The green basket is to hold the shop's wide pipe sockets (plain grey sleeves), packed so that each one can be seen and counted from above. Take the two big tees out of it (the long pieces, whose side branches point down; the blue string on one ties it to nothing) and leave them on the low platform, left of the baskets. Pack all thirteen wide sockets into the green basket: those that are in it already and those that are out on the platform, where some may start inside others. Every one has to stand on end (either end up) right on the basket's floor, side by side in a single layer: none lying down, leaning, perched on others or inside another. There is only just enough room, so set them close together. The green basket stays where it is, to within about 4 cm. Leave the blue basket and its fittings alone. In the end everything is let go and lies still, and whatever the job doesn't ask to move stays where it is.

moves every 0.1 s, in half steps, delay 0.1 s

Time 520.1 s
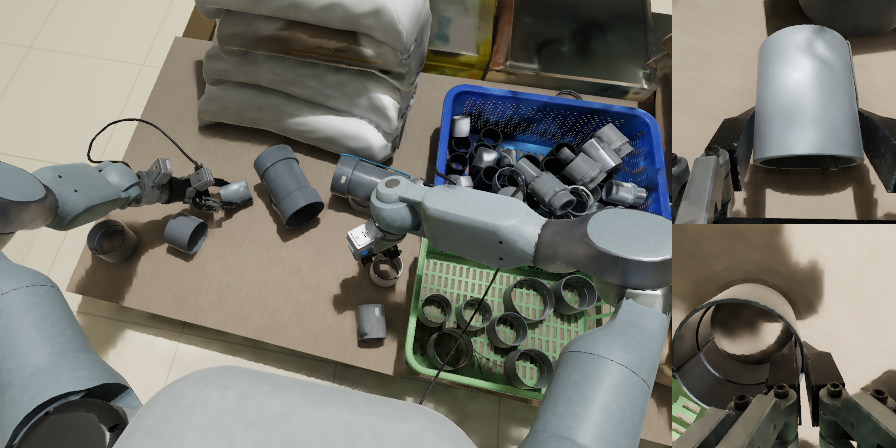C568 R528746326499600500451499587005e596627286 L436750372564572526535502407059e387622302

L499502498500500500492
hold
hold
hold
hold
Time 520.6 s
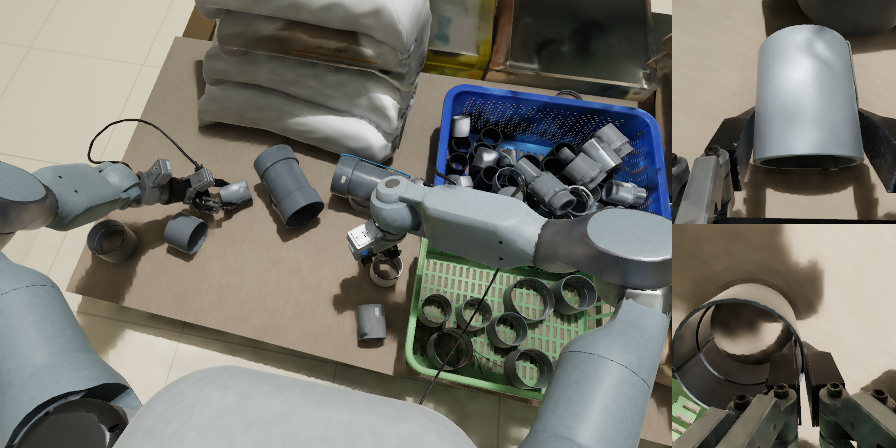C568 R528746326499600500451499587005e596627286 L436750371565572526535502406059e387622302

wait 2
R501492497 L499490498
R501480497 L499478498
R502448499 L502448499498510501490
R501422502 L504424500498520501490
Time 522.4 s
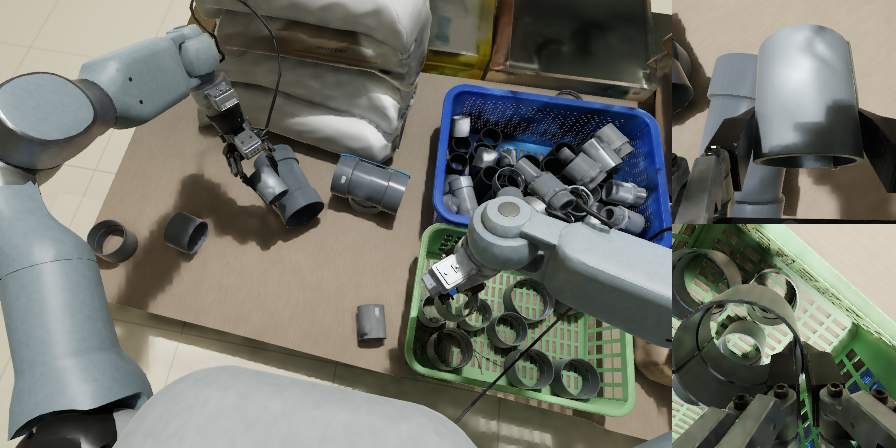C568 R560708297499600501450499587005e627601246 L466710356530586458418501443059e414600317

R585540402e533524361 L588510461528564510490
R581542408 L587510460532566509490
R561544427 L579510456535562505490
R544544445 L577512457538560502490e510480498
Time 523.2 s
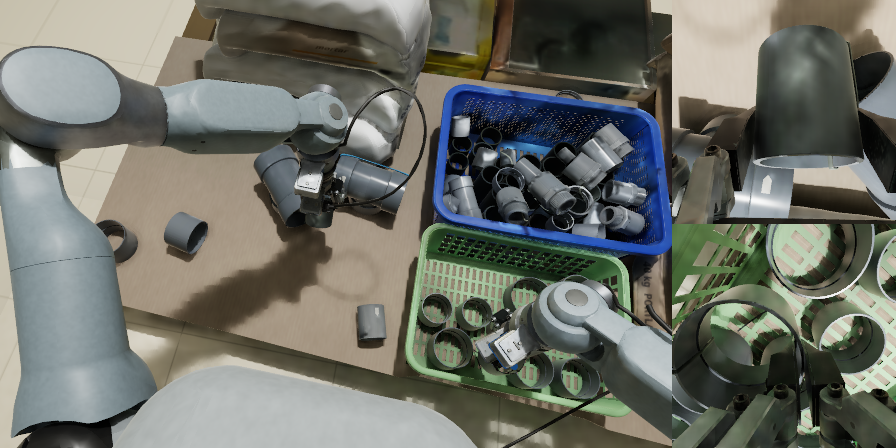C568 R582723273499600500450499587005e634610211 L495716345501600503404500527059e426590318

L579516446539554479490
L579520446539554475490
L574530443536552472490
L571540442533550469490
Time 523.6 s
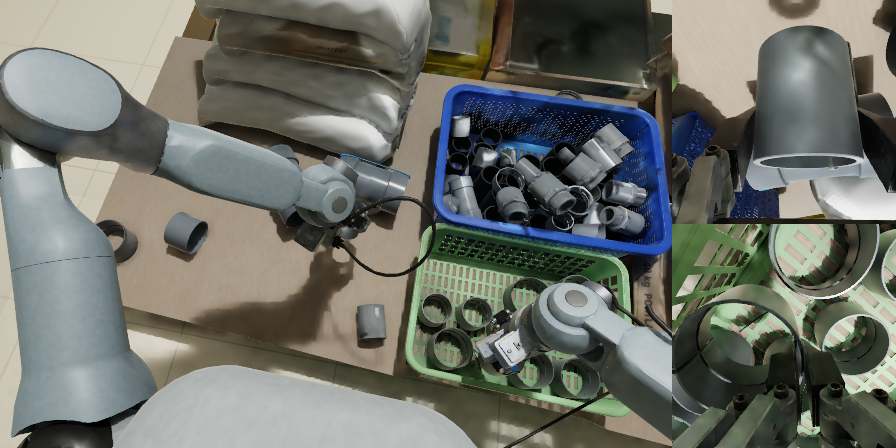C568 R583723273499600500450499587005e634610211 L512719339524592531422499562059e426592318

L568554446529546466490e497572514
L563566448525542466490
L541576459515530474490
L525578477510522483490
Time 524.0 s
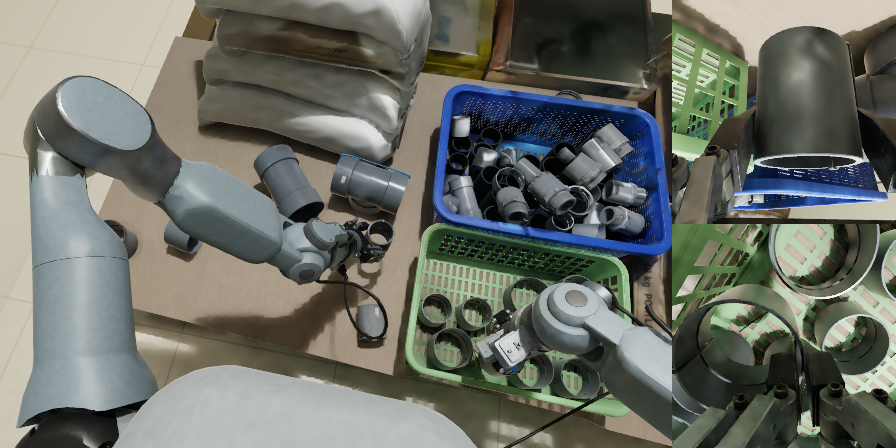C568 R583723273499600500450499587005e634610211 L528729330557574537446499584059e426605321

L511556495505512491490
L498542501
L502516504
L503506501
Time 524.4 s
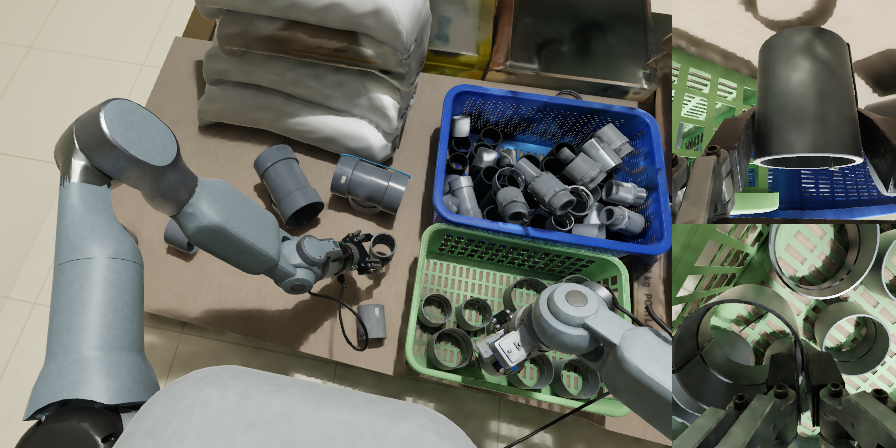C568 R583723273499600500450499587005e634610211 L530739328563569534453499588059e429614322

hold
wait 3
R500510500499500498495 L500506500
R502522499 L498514501503498501490
R502546495 L496518500
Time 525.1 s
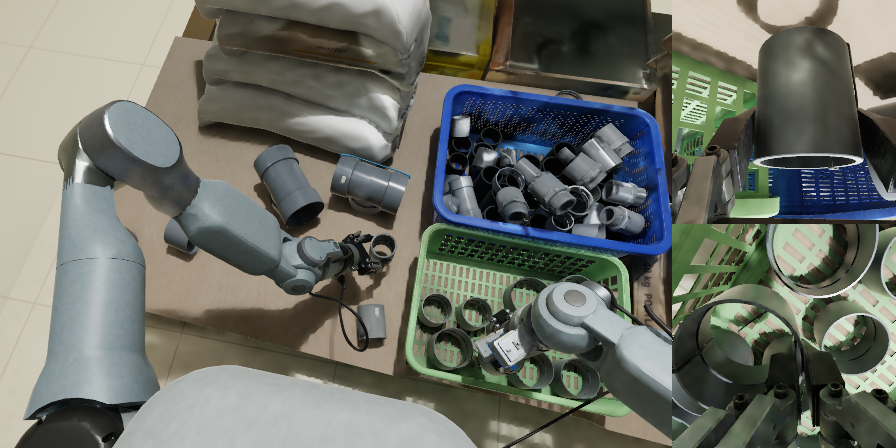C568 R583724273499600500451499587005e634610212 L530740329563569535453499588059e429615322

R504564494 L495520498
R502570490 L496524500
R502566490 L498526501e522512502
R503554492 L500522500e522508502
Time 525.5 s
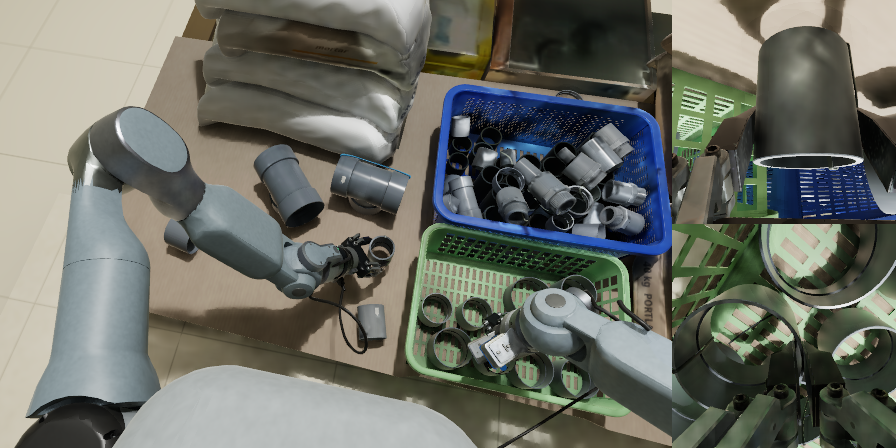C568 R583736274499600501451499587005e634610220 L530744328563569536452498588059e431618322

R503544492 L498518501
R502530495 L496514502
R501520493 L497512499
R501510497 L498506501
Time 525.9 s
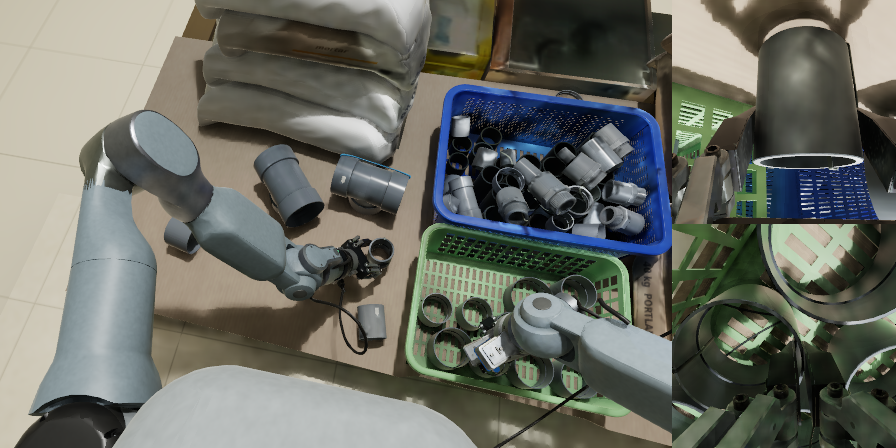C568 R583743273500600500451500587005e633611226 L529747328563569536452498588059e434620322

R498506496
hold
hold
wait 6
R500500500498500501514 L500498500502500499515
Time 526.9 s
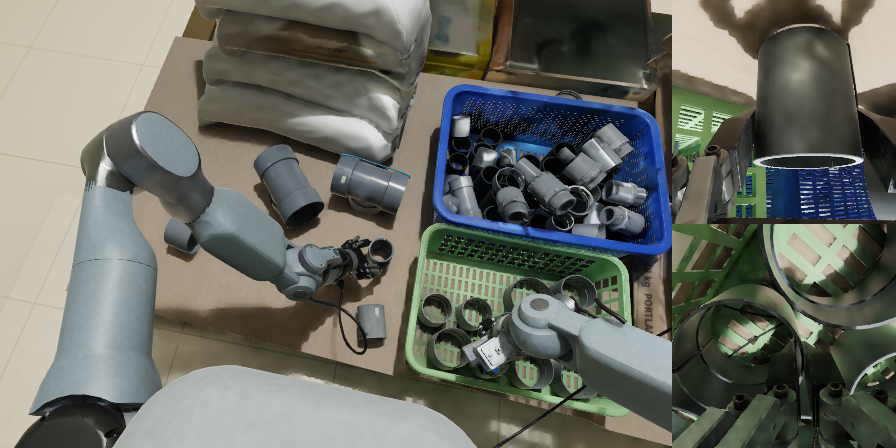C568 R583744273500600500451500587005e633611227 L529747328563569536452498588059e434620322

R500498500498500501507 L500498500502500499515
R503484503 L499488498500500500512
R502468504 L498476496
R497432508 L499444498
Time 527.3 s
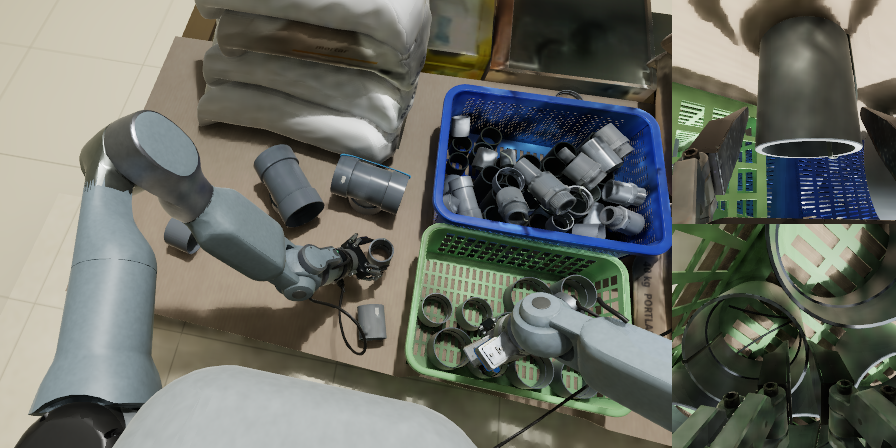C568 R583742272500600498451501587012e633611226 L529746328563569536452498588072e433618322

R492402512 L499418498
R467392546 L480412500499506507500
R446396572 L454422498496510517500
R427420600504504500506 L412442502496516528506
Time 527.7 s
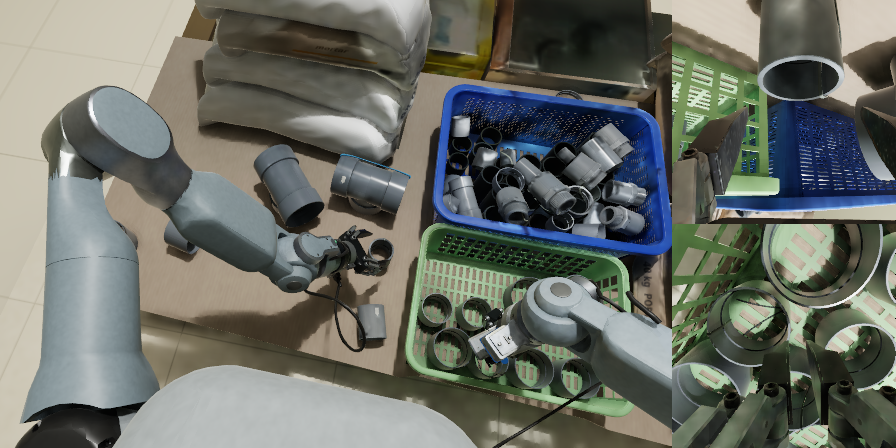C568 R580725276499600497452502588012e633608222 L526732328561572533455497589072e428605321

R416444611503514501506 L383460499496522536506
R414468616502526504509e463496636 L362480505498524546509
R416482615500536506506e458514619 L362486507502526551507
R412488612497542514509 L367494508504526552508
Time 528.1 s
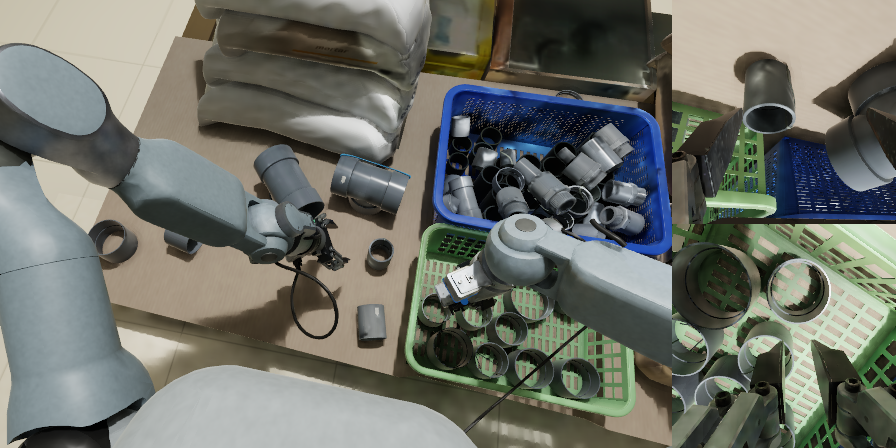C568 R563715296497600498465501594020e628604246 L502726328542588522472490595080e422584315

R414488616497544519507 L372500503507526553505
R415496620498542520505 L387504504509522548510
R411504619500536522500 L400506500509520544508
R419532607502522514500 L405506500511518541514
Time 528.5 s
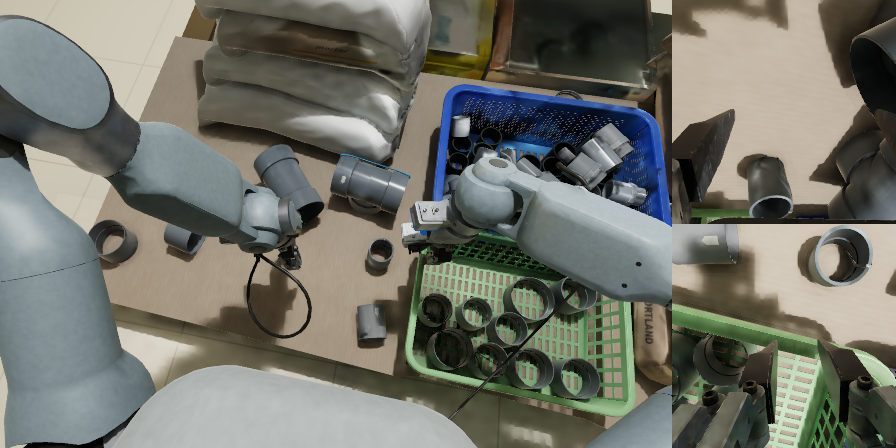C568 R544713318483599498494501600028e619609264 L477726329512597522494479598090e430572312

R429558594500510506500e429530586 L407506500512518540510e530502505
R453574559e438524569 L394506501516518543507e526516511
R480576536 L385512494516518543500
R498560512 L371514493518518542500
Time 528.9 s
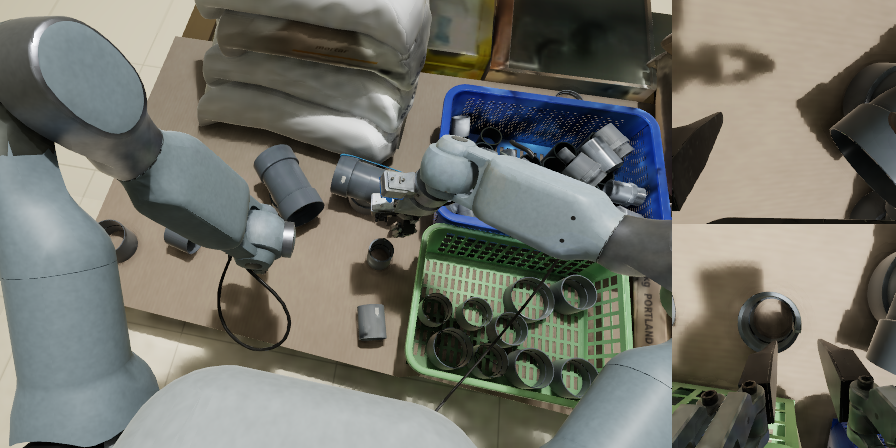C568 R531724334479598500500500600028e608616278 L456727331487594533513469594101e438573313

R497540503 L362514492521516541500
R501518502 L365518487519512535500
R500506500e491480510 L373520486514510529500
Re491472510 L394518490510506520500
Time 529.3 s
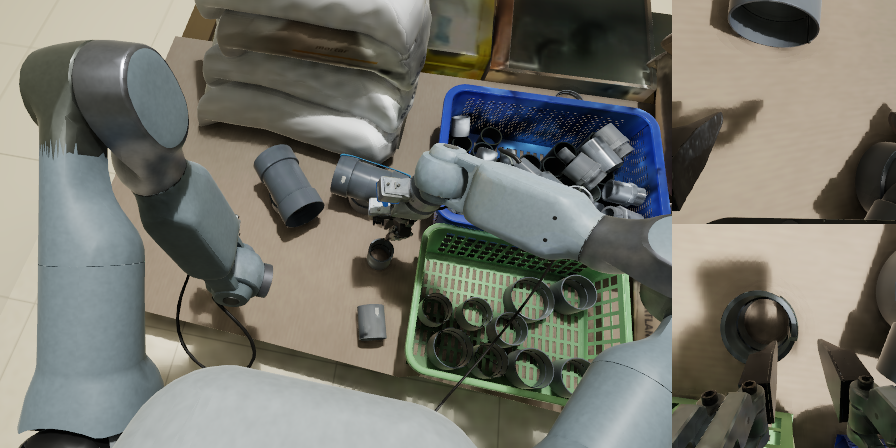C568 R530732335478598500501501600028e605619280 L428730331467580550534460585101e444584318

R504498505 L412518491508502514500
L446516494503502507500
L469516498
Re493484505 L488508503
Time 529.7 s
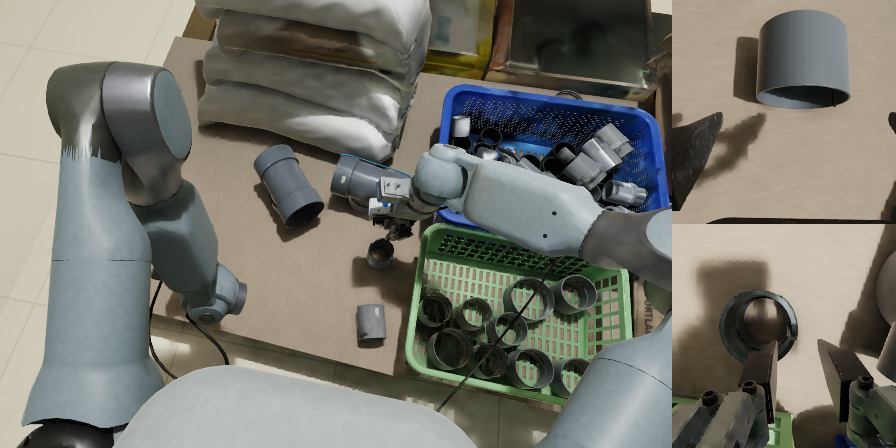C568 R531732335479598500501500600028e604616281 L416732330462576553537460584101e442591320

Re493484505 L496502502
R503498503 L500500500
hold
hold
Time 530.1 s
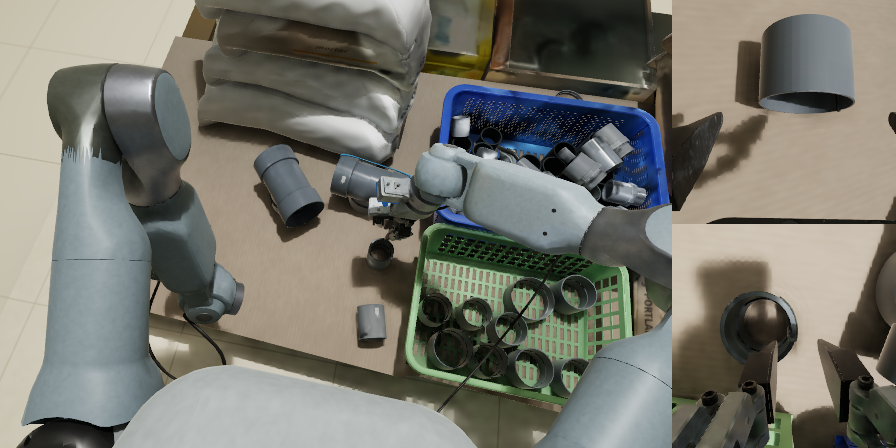C568 R531731335479598500501500600028e604615282 L414733330462576553537460584101e442592320

hold
hold
hold
hold
hold
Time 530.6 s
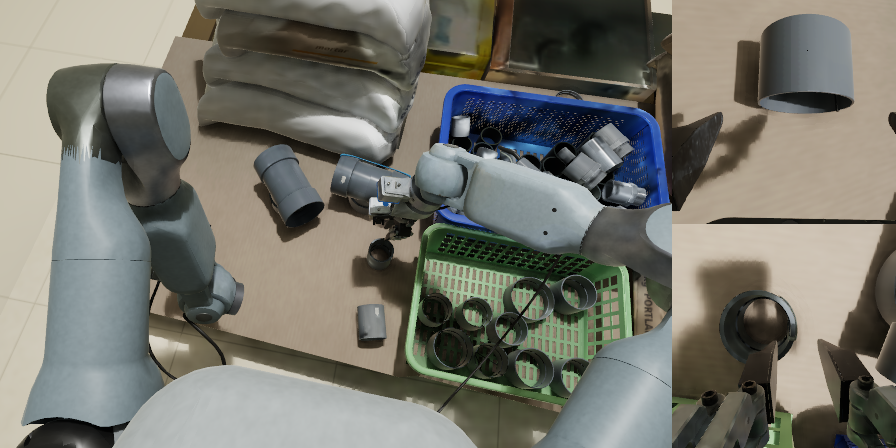C568 R531731335479598500501500600028e604615282 L415733330462576553537460584101e442592320

R497508499 L498506510500502500500
R497514499 L494512518500504500500
R495528498 L484528535502504499500
R495536498 L476542547502504499500
R494540496e484504513 L470550547
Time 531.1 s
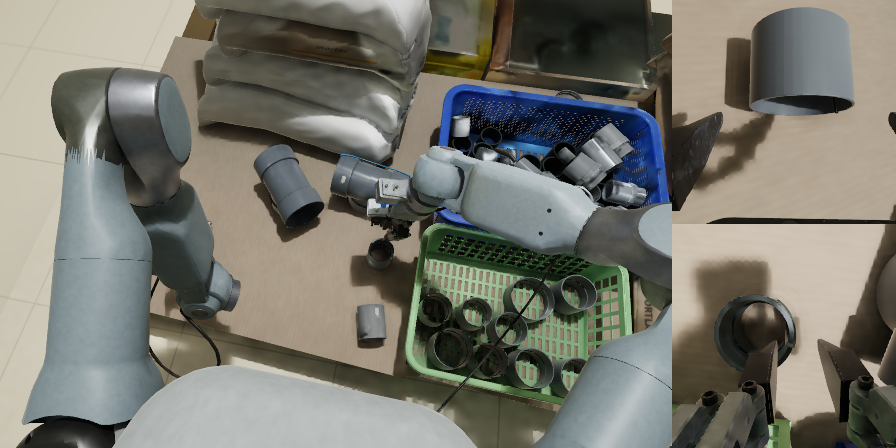C568 R530734336478598500501500600028e603616283 L413737334465576554540460582101e441595321

R495538498501500502500e482500514 L469550545
R499532498 L476542536
R502526499 L479534533
R498520496499500498492 L488522522
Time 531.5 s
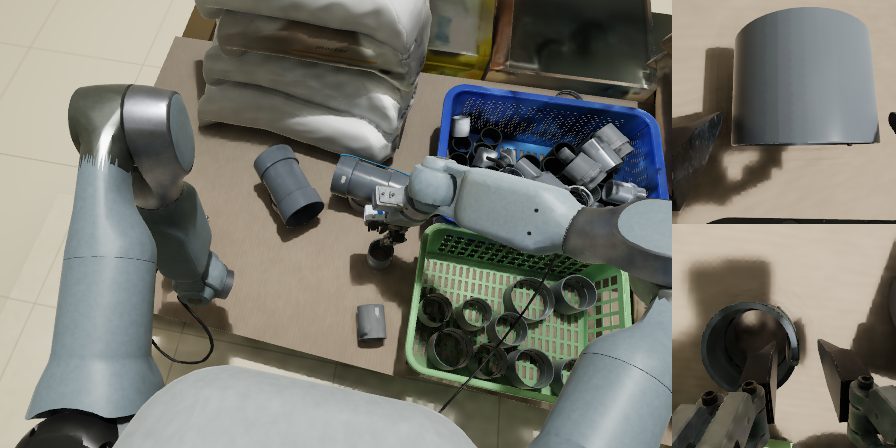C568 R529741335478597501501499600028e600617285 L408746342465576555540459582101e440602322

R499514498499500498492 L491514515
R500508500500500500474e489490509 L497506508500500500472
R502506499500500500478e489484509 L498504505500500500472
R505502502499500498488 L500500504500500500479
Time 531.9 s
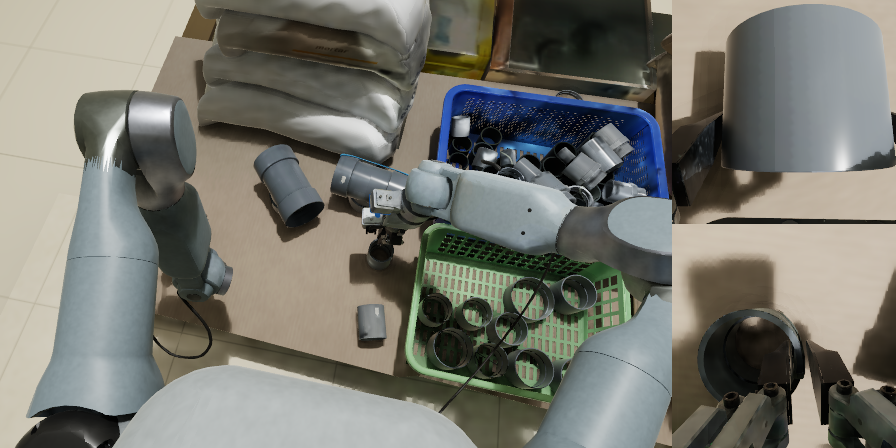C568 R528743335478597500501500600004e598617286 L407749344465576555540460582088e440605322

R505500502 L500500504500500500485
L500500504500500500485
L500500504500500500485
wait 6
R500490500 L500488504
R500478500 L500476504
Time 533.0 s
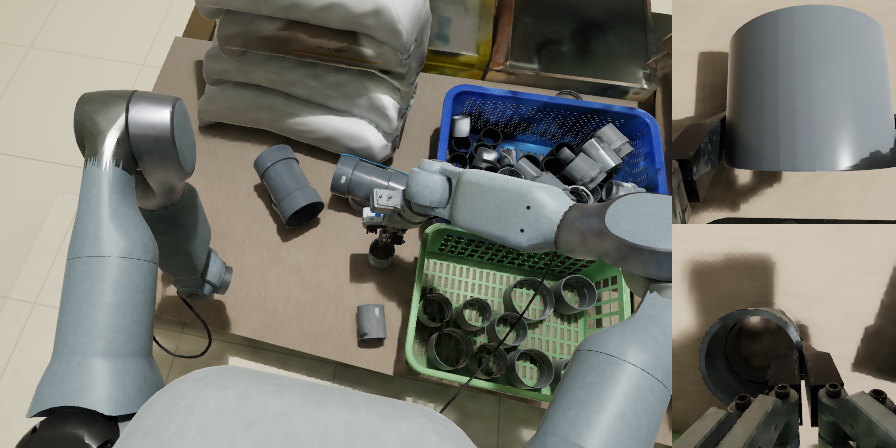C568 R529743335478598500501500600004e598615286 L407748344465576554540460582088e440602322

R497448499 L514448498499500498490
R495426498 L530430494497500497490
R499390498e516416482 L574430486489504485490
R504368494e521400472 L608438479481506475490e492386464
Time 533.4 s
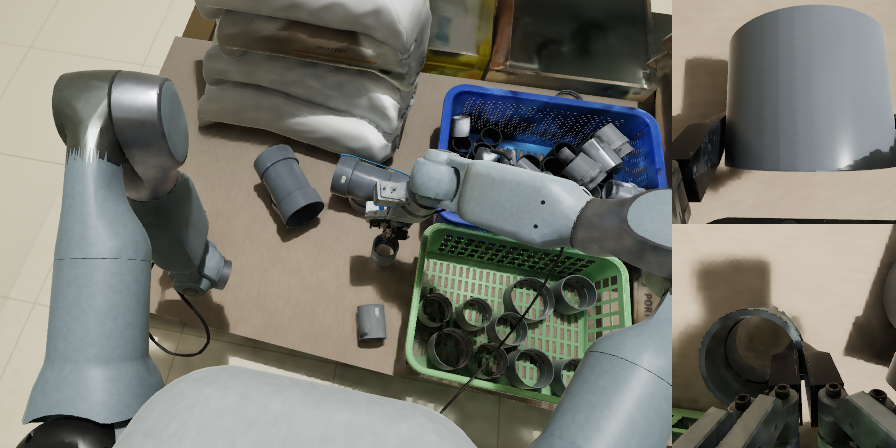C568 R529732335478598500501501600004e600609284 L411739343467579552539461583088e440593320

R525362487503502501497 L632454473475506467490e468392459
R538368478502506504497 L640468477472504459490
R564396461502510506497 L642480476471502451490
R580420454502510506497e563438400 L641484480470502449490e434462471
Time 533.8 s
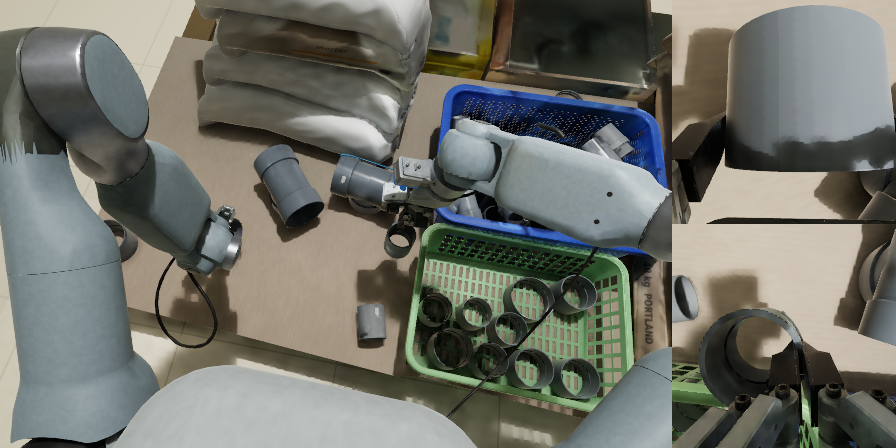C568 R537707331477597501505500600004e608592273 L437733336491593536533469589088e435574313

R601470436500512504497e561462397 L631492482472500449490e425490481
R610502435501512502497 L628494490474498448490
R615530428498514501497 L592498492479498459490
R612534430499514503496 L563498500486498467490
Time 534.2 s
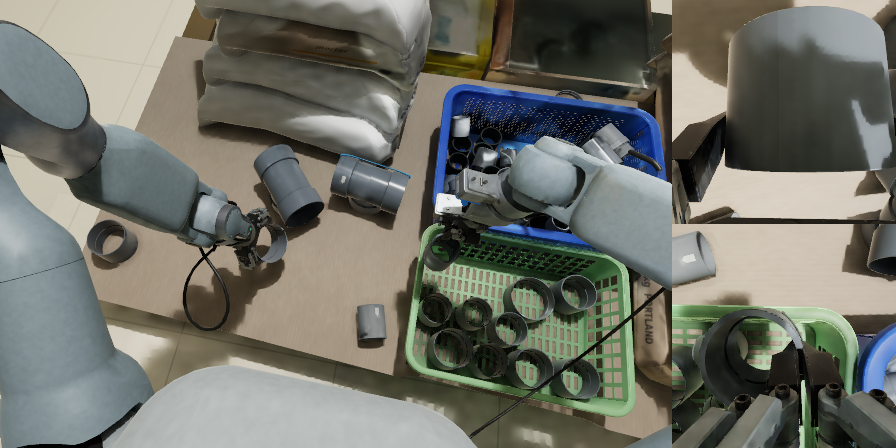C568 R561702319475597505515499599004e623588249 L465732330529595513523480595088e422573310

R612536432500514500496 L577502492484496461490
R612536432500516500496 L602504484479494455490
R611534433497514499496 L622508482479492450490
R613534434497514499496 L632510480480490448490
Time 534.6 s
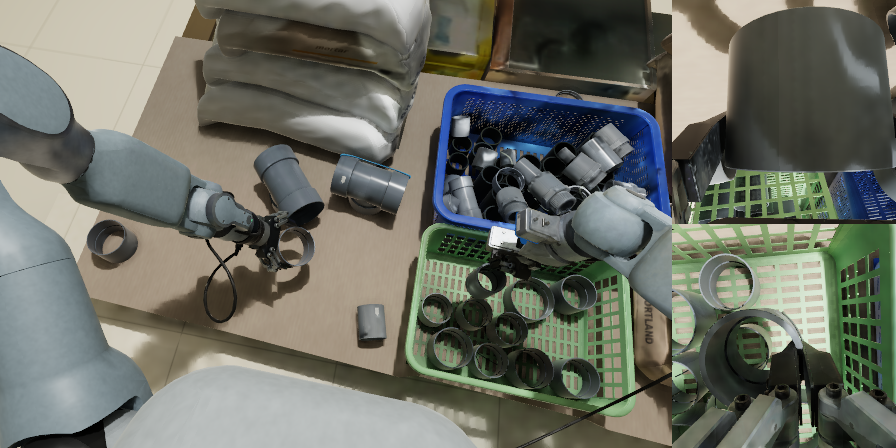C568 R585710305477597507525499597004e631595227 L484733326557582503514487598088e414585313

R613534438499514498496 L636512474482490451490
R612534441499514498496 L635514475483490455490
R606532443499510498496 L632516478487490464490
R606532447501508497496 L625520477490492472490e521604515
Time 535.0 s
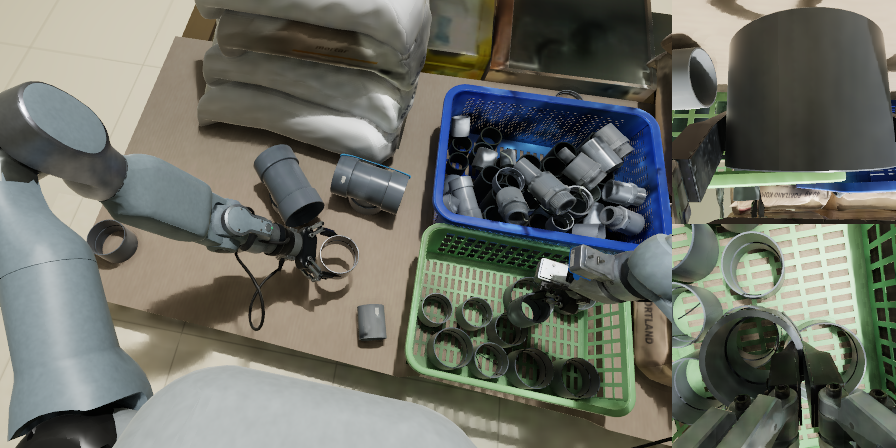C568 R605716294479598507532500595005e633604209 L508735321578563499505495600088e413602317

R586528458502506499496 L604518479496498484490e524580512
R569524467 L583520485
R544514482 L554516495
R528510490e498502496 L532514498
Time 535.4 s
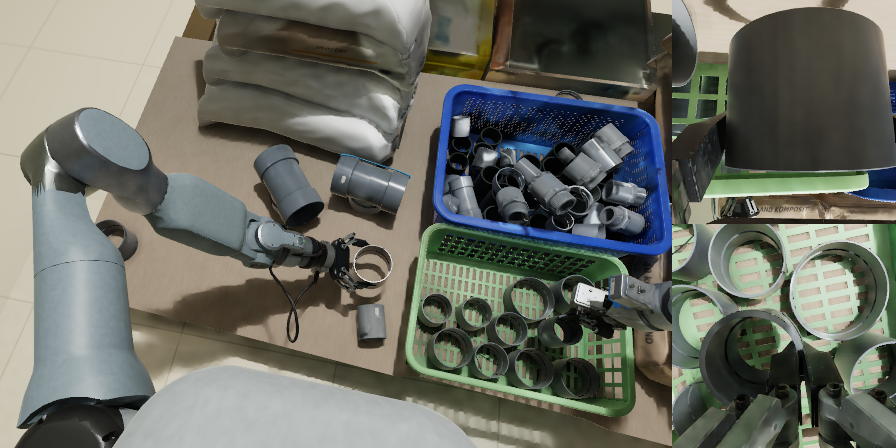C568 R622722285480598508535499594005e632615196 L526739317583555499503498600088e419616319

R511502500e502492504 L510510504
R504502498 L506502504
L504500505
R500498504 L503500503
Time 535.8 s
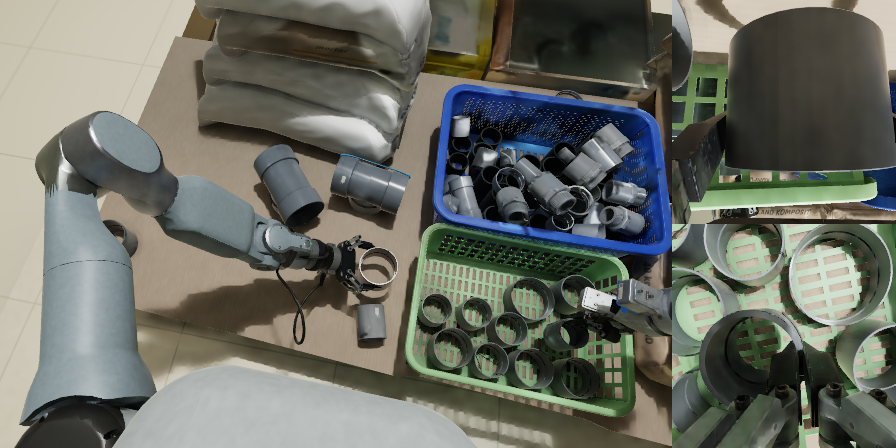C568 R624723283480598508535499594005e632616195 L529740316583555499503498600088e421618320

R500498504 L503498503
L505498502
L503498503
hold
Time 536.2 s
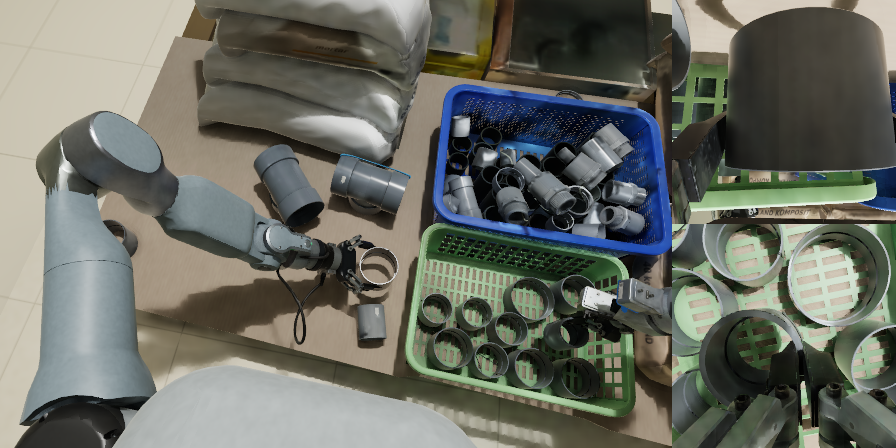C568 R624723284480598509535499594005e632615196 L529740316583555499503498600088e422618320

hold
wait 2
R496510502 L502502499500500504490
R494520500498500501496 L501504497499500509490
R493542494 L506510493498500512490
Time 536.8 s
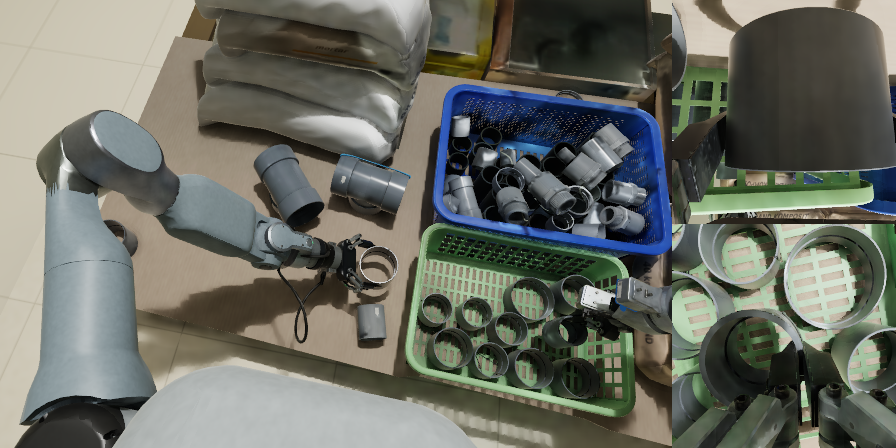C568 R624724285480598509535498594005e632614197 L529741317582558499502498600088e422618320

R497560493 L505518491498500512490
R499566487 L505524491499500509490
R503564486 L502530495501500508490e535504507
R504552488 L501530497e533508506
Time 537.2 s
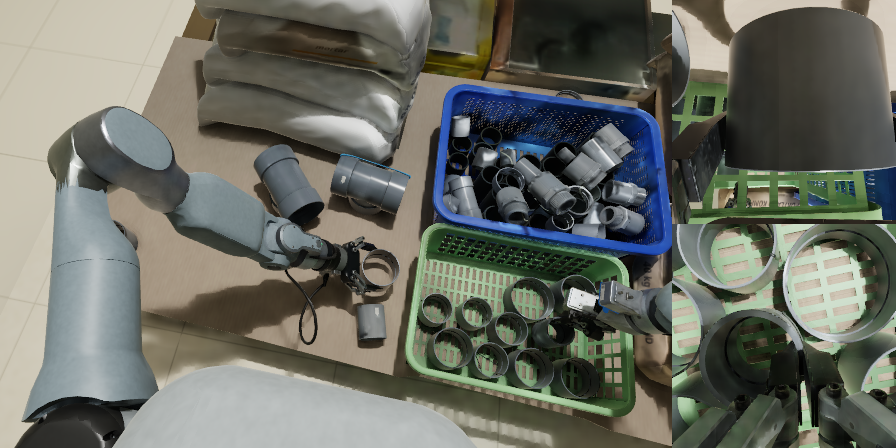C568 R623734286479597509535498594005e633609206 L530745316577563499502498600088e426617321

R504542488 L499528498
R502528490 L496522502
R501518491 L497516497
R501510493 L497510497
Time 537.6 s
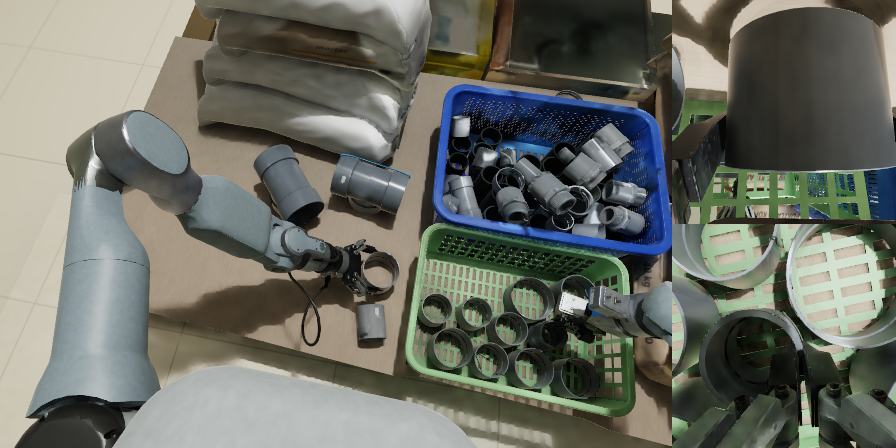C568 R623741285480598508535499594005e634607213 L530749316577564500502498600088e430619322

R500504496 L497508497
R500502496 L494508496
R501502497 L494508496
R501502497 L494508496
R500502496 L494508496
R500502496 L494508496
L494508496
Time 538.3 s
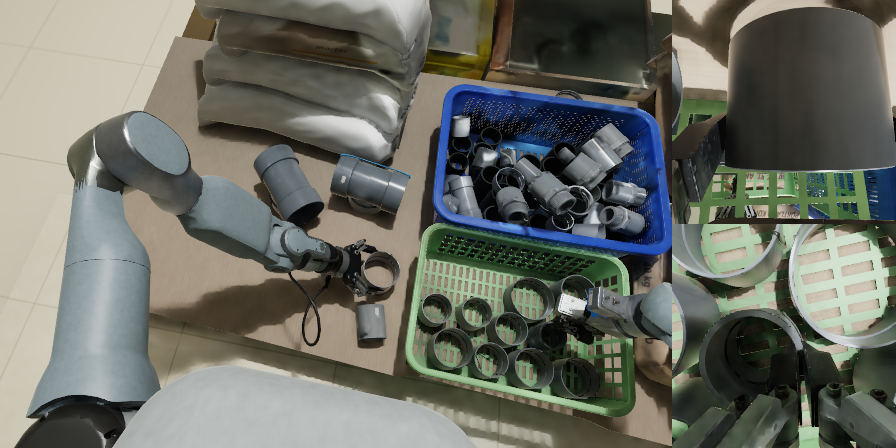C568 R623742284480598508535500594005e634607214 L530749316577564500502498600088e430619322

L494508496
L494508496
R500500500499500498514 L495506498498500501514
R500498500500500500507 L495506498498500501513
R498482501500500500505 L497490497498500501511
